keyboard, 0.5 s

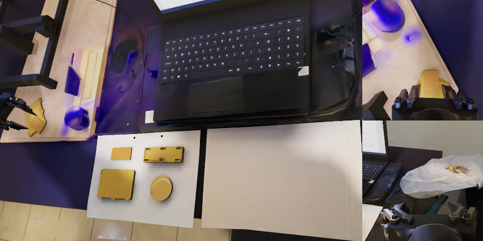R 157 539 122, -6 59 81, 100 -1 9, 89. L -859 666 356, -10 100 1, -59 -5 -81, 45. Camera 716, -45 83 34, 88 48 0

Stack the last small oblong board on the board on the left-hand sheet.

L> a1 f19 s1 i1 l2 x2
